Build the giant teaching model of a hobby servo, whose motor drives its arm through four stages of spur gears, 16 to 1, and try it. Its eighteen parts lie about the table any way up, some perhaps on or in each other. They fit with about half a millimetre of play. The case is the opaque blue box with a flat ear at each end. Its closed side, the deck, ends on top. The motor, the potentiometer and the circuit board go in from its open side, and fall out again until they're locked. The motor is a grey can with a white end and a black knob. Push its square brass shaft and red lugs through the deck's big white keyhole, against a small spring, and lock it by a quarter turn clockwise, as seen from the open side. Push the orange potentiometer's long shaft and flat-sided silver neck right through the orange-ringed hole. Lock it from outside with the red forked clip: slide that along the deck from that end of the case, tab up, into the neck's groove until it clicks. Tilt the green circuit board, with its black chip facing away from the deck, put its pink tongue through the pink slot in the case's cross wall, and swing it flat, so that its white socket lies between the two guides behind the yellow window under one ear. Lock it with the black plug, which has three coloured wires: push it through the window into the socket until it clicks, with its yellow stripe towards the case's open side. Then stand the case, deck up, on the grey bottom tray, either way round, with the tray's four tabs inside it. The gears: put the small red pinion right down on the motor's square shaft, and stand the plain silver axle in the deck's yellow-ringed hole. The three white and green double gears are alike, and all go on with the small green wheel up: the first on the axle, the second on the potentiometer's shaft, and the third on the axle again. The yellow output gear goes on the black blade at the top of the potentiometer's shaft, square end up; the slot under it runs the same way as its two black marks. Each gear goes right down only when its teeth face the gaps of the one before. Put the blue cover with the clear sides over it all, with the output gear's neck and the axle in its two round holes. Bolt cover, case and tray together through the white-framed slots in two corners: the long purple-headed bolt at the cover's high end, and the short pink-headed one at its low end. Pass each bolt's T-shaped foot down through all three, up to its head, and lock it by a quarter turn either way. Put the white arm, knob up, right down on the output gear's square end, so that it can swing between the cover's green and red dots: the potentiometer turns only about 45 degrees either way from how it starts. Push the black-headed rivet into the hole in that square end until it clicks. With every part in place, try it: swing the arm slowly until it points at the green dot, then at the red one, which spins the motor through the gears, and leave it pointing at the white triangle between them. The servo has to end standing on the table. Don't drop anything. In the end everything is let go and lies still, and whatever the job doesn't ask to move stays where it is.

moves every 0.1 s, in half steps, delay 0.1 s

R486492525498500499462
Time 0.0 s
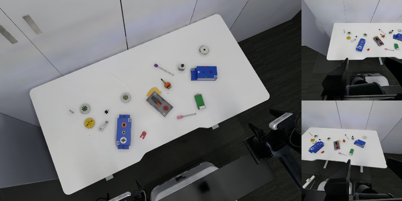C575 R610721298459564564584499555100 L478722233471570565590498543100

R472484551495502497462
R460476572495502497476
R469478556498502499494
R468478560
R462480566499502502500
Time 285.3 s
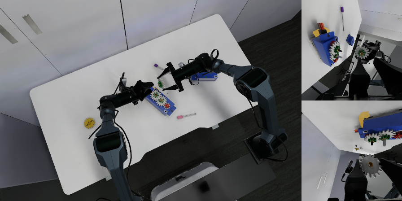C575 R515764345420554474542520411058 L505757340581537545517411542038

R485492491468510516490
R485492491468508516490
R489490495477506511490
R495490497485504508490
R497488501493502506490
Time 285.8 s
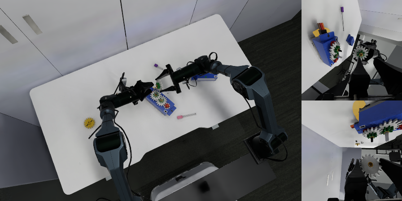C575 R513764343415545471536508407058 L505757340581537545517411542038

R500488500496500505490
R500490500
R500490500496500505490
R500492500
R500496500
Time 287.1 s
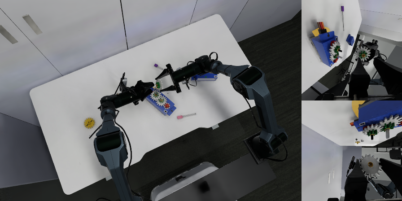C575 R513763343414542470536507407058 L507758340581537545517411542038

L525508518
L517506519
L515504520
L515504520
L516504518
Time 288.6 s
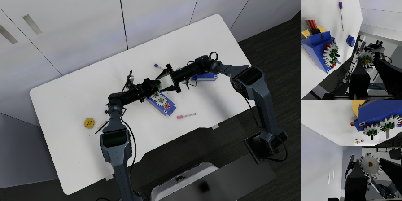C575 R513763343414542470536507407058 L513761344580538546518411542038

L500500500500502500474
L500500500500502500474
L500500500500502500485
L499500497500500500486
L499500497500500500486
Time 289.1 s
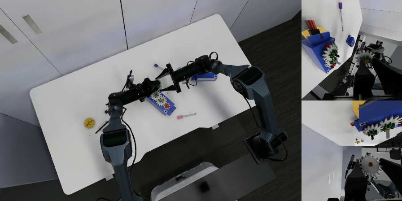C575 R513763344414542471536507407058 L513761344580538546518411541028

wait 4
R498500499500500500514
R498500499500500500514
R498500499500500500510
hold
hold
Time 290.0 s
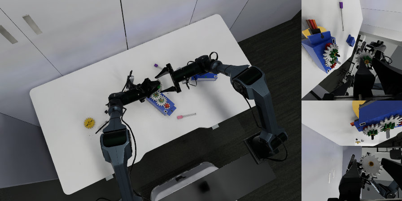C575 R513763344414542471535507407070 L513761344580538545519411542027

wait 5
R519492507
R537484511
R552478516
R562472518
R551476509512488493500
R537480495522478486500
R534484489531472481500
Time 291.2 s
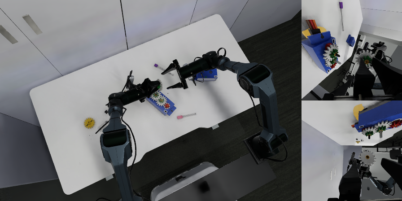C575 R521759347415543470537509407070 L513761344580538546519411542027

R535486492534470480500
R542488495536470479500 L501494498503510512490
R547490498536472479500 L501490498507520523490
R554492497538472480500 L502488496509528533490
R558492499538472480500 L504488495509532537490
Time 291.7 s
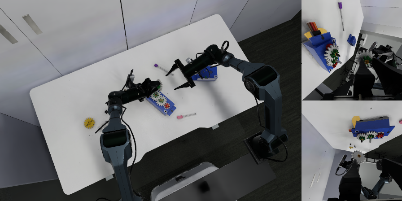C575 R528756345428560465556521420070 L513760343580542542527412538027

R564494499538472480500 L509492491508532539490
R569498499538472480500 L514496489508534539490
R573500499540472481500 L516500485509534537490
R574500502541472479500 L516502485509534537490
R577498505541472479500 L515506483509532537490
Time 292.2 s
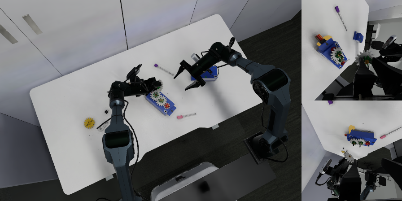C575 R541753343444576467575530441070 L513759342574561527558421521027

R578496508541472479500 L515506483511532538490
R580494509540472481500 L517508483511532538490
R581494511540472481500 L515510487511532538490
R582492514542470482500 L513512486511532538490
R581490516542470480500 L513514486511532538490
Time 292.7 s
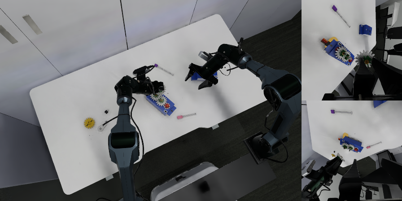C575 R555751342459588476588531464070 L516761338562577516578437501027

R583490517542470480500 L510514487511532538490
R582488519541470479500 L511516490513532539490
R583486521541470479500 L511516492513532539490
R585484522540470481500 L510516493514532540490
R584482524542470482500 L508518497514532540490
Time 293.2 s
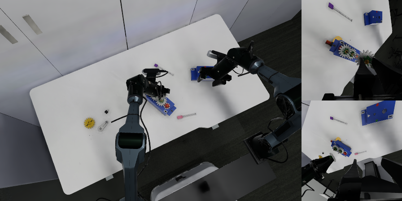C575 R569748343474596492596525489070 L518765333544590507588458479027

R586482525542470482500 L507518499516532541490
R586480525541468479500 L505518504517532539490
R586478525541468479500 L503518508517532539490
R584478524540470481500 L503516508518530537490
R577480520536472484500 L501516512516526532490
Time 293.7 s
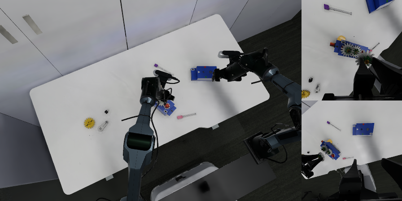C575 R585744346485598510598514513070 L518769331522597506588483456027

R564482519531476486500 L501514512514522526490
R552486516526480488500 L499518511511514519490
R543488516522484490500 L500522509509510513490
R538490513519486491500 L502524510507506510490
R532490513517488492500 L503522508506504507490
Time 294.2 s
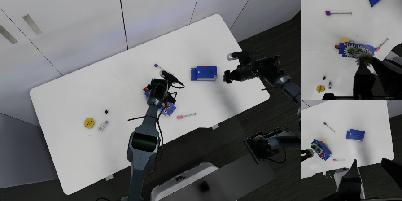C575 R595741347489597521597506525070 L518771331511599510584495447028

R527490513517490492500 L506522507504504506490
R527490513514490493500 L505520509505504504490
R525492512514490493500 L505520509505504504490
R525492512514490493500 L505520509505504504490
R519494511513492495500 L504518506505504504490
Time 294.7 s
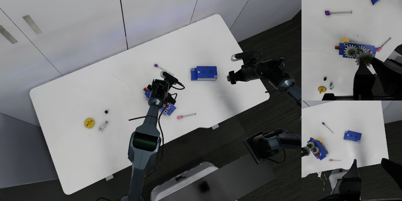C575 R599740347490596526596502529070 L518773332510599510584497445028

R515494511511494496500 L504516506505504504490
R511496510508496497500 L504514506
R508496511508496497500 L506512507
R508496511508496497500 L506512507
R509496509508496497500 L506512505
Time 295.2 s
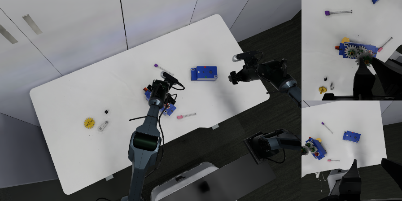C575 R600740348491596527595501531070 L518774332509599511583498445028

R507496508508496497500 L505510504
R505498504 L503506504
hold
hold
hold
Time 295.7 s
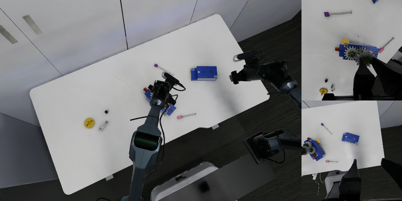C575 R601739349491595531595498532070 L519775332508599511582500443028

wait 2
L497502501
L494506499500498500490
L494508499
L495510497
L494510499
L495510502
